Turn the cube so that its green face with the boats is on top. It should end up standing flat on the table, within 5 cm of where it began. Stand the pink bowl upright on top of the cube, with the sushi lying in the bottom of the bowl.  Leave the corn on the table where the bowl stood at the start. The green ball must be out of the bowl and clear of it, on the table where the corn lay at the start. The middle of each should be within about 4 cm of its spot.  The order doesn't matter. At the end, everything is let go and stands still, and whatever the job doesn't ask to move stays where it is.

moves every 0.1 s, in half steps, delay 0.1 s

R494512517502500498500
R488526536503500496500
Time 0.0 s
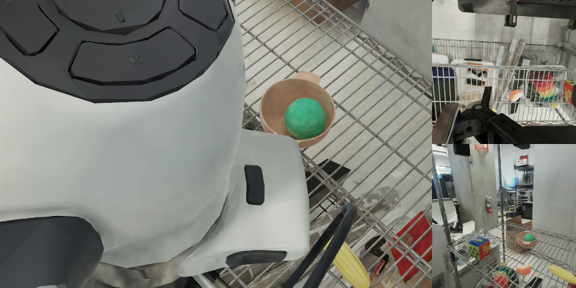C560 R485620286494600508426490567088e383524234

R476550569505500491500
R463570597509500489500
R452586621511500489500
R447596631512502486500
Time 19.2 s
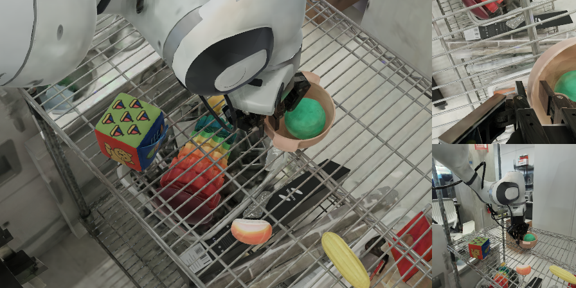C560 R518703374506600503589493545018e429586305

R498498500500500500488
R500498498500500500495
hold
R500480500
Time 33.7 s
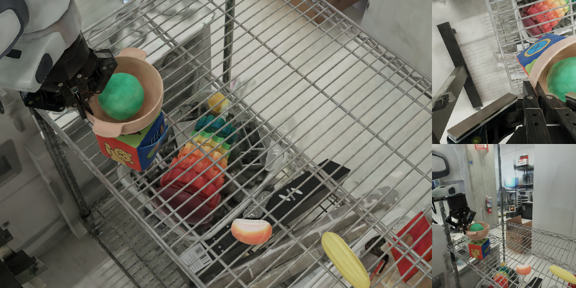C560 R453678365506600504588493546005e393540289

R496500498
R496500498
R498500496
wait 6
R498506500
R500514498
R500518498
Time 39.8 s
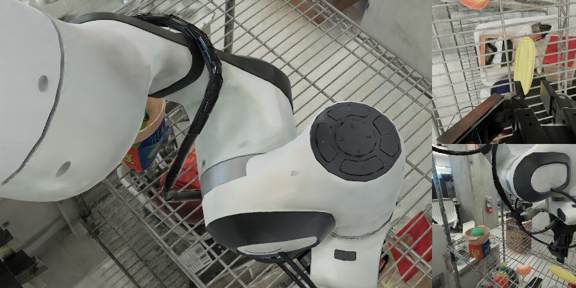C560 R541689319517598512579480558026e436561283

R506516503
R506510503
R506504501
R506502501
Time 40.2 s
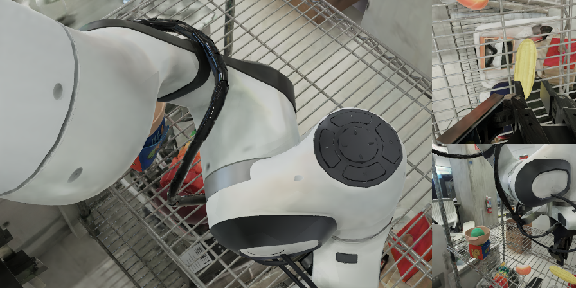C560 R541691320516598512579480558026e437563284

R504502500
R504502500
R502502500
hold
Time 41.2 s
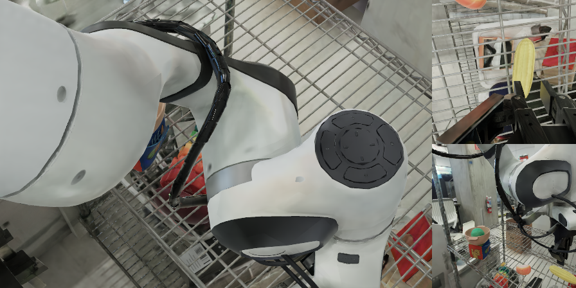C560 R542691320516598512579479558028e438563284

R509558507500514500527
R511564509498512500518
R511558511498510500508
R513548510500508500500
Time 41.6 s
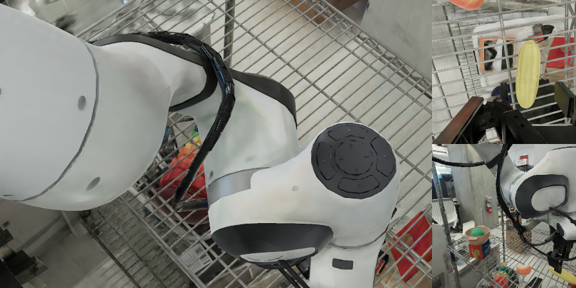C560 R542700321517598511581480556057e440568286

R513536509500508500500
R513528507500506500500
R511518505500506500500
R509514505500506500500
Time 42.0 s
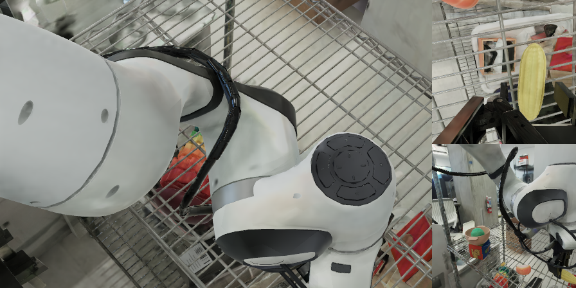C560 R543704321517598511581480555056e441573287

R507514505500506500500
R505514505500506500500
R505516505500506500500
R505516505502506500500
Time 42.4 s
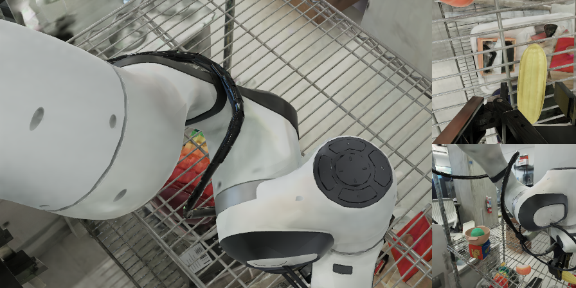C560 R544707322517598511581480556056e442575287

R504512503502506500500
R504506502500506500500
hold
hold
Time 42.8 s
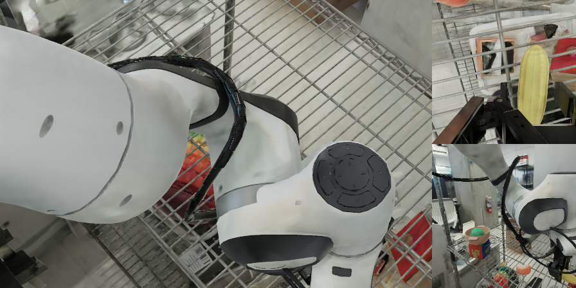C560 R544708322517598512581479555056e443576287

hold
hold
R498500500500504502460
R498500500500504500460
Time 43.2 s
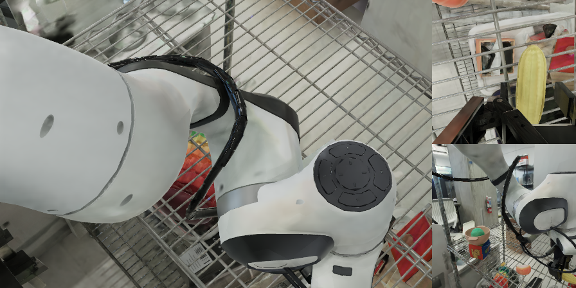C560 R545708322517598512582479554055e443577287

R498500500498502500460
R498500500498500500460
R496476502498500500467
R497454504498498500476
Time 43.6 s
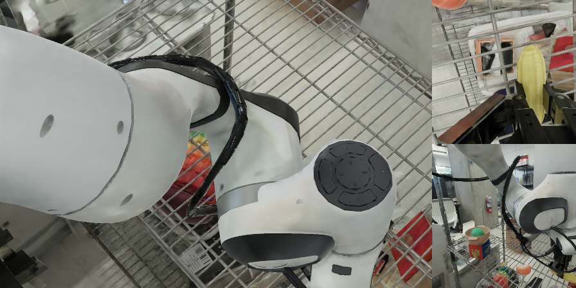C560 R545708322517598512582479553023e443576287

R485438540498498500479
R471426576498498502479
R454438618498498504479
R443456646
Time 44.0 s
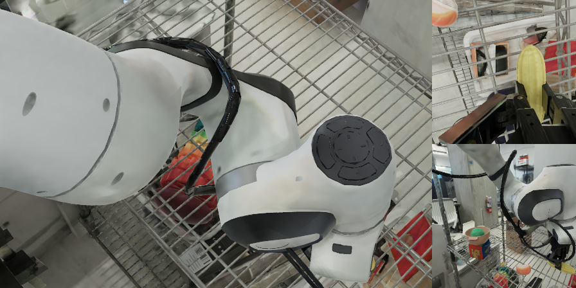C560 R544702329518597513582478552022e440575289

R440474656
R444488656494500501490
R455498650494500501490
R463502647492500499490
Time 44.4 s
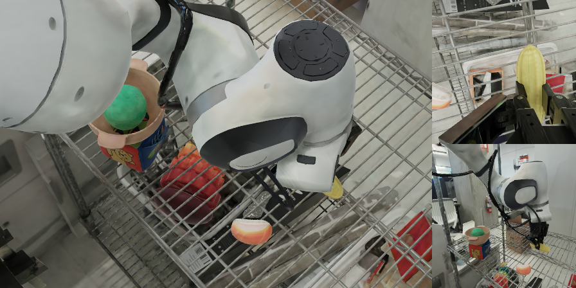C560 R533697358517598514582478552022e433577298

R475514626494500499490
R485522607494500499490
R496538569494500499490
R505548542494500499490
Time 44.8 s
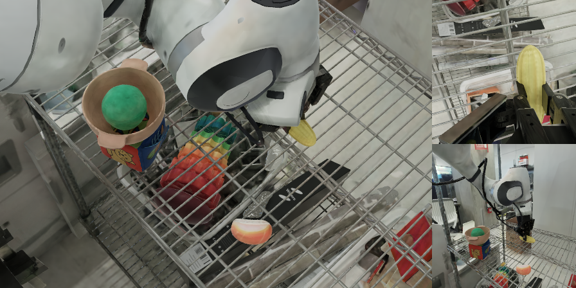C560 R527699377516598514583479552022e430585304

R512548517494498499490
R513542505494498499490
R512530501
R512520499
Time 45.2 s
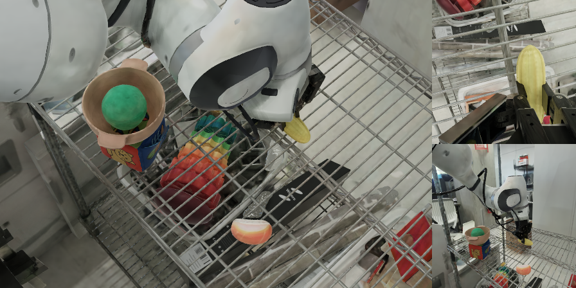C560 R527706379517598512582479553022e431592305

R512510497
R509502495
R507498493
R505498493
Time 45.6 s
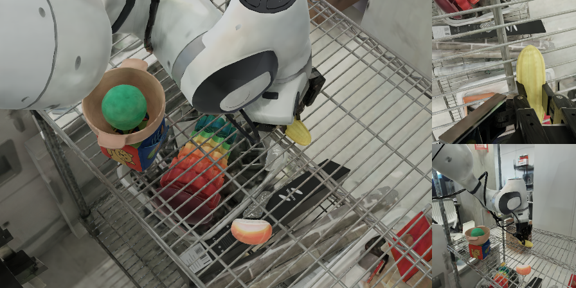C560 R528708380517598512582479553022e431596305

R505498493
R505498493
R505498493
R503498496
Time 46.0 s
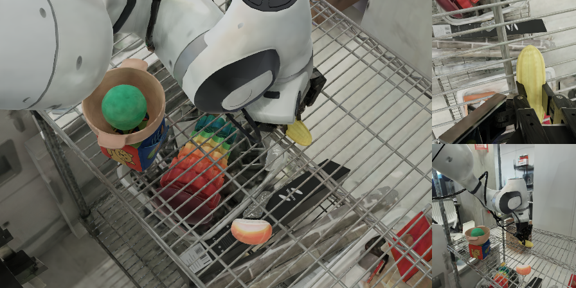C560 R528708379517598512582480553022e431596305

hold
hold
hold
hold
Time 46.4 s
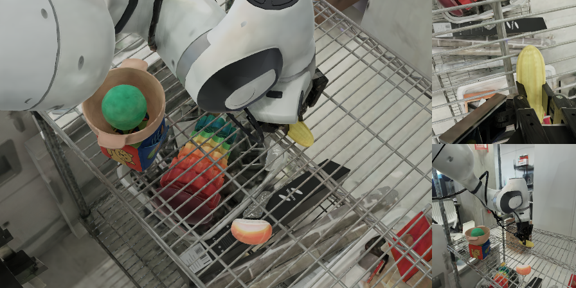C560 R529708379517598511582480553022e432596305

R498500500500500500533
R498498500500500500533
R498498500500500500532
R498498500500500500523
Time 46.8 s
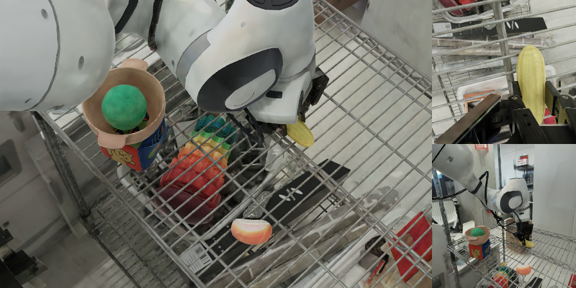C560 R529708379517598511582480553036e432596305

R498474500500500500514
R496452498500500500505
R473416495498490500500
R446386490494478501500
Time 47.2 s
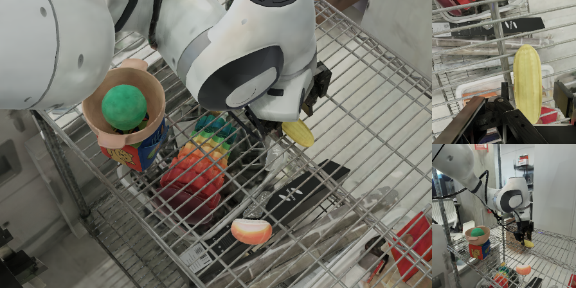C560 R530706380518598511582479554055e431594305

R395380480486452504500
R351386469481430506500
R320398459479414509500
R303408451479408511500
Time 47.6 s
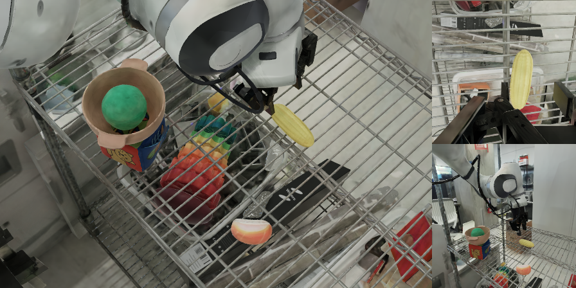C560 R521690381517598509568481571055e425580305

R296412448480404515500
R296412444482402514500
R302412445484402514500
R308412444488402514500
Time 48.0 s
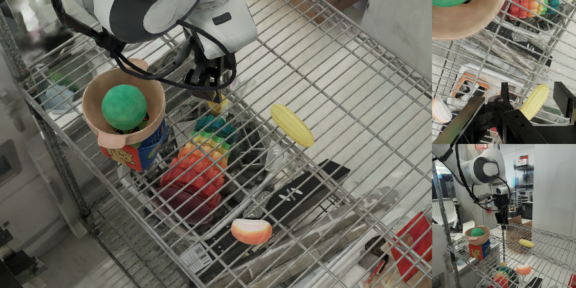C560 R497679379511599504531493595055e415561301

R329422448490414513500
R349430452493424513500
R380446458495438511500
R403458463497448508500
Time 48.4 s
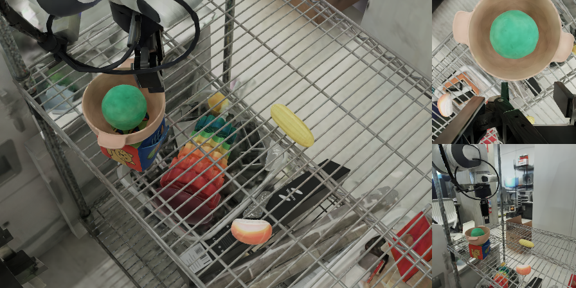C560 R476669375504600500493500600055e408547292

R428478468499460506500
R442496473499468506500
R459506477501474506500
R470512481500478504500
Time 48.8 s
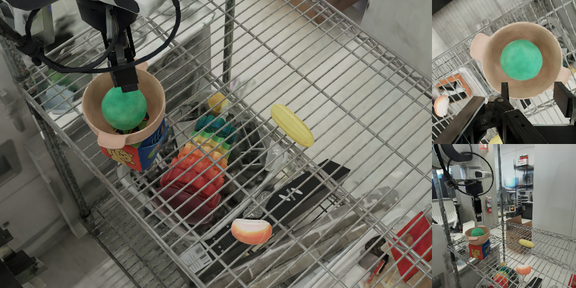C560 R467666372501600499475501597055e405543288

R476506487502482504500
R481500492502486502500
R485496496504488502500
R485496496504490502500
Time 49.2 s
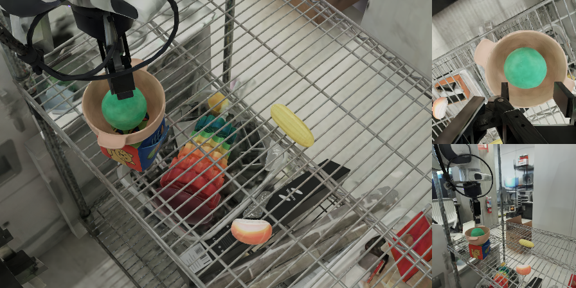C560 R466667371501600498472502596055e405543288

R487496495504490502500
R487496495504492502500
R487494495504494502500
R492494497
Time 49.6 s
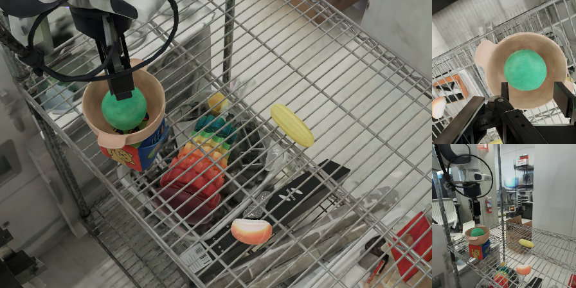C560 R465668371500600498468502595055e405542288

R494494497
R498496498
hold
hold
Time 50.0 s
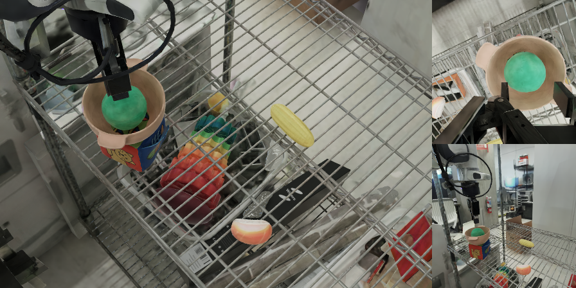C560 R464667370500600499467501595055e404541286

R500504504
R500504504
R500504504
R500504504
R500504504
R500502504
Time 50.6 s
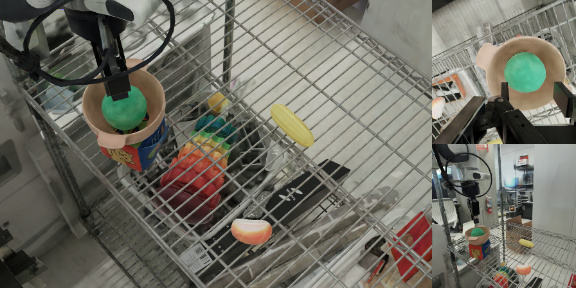C560 R464667370500600500468500595055e404541286

R500502504
R502502504
R502502504
R502502504
R502502502
R502502504
R502502504
R502502504
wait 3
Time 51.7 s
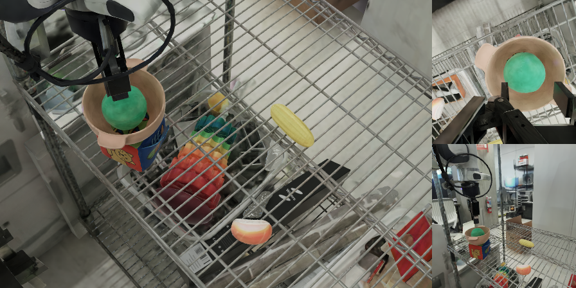C560 R464667371500600500468500595055e404541286

hold
hold
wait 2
R500520500500500500518
R502540500500500500518
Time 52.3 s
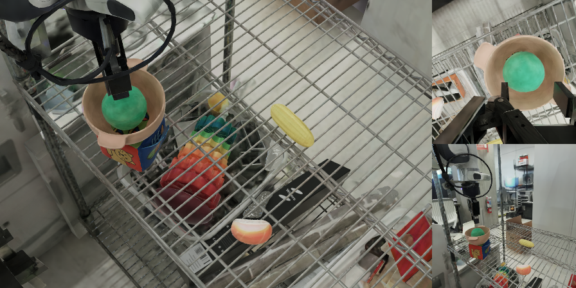C560 R464667371500600500468500595058e405542287

R504558502500500500514
R504566502
R502560502
R502550502
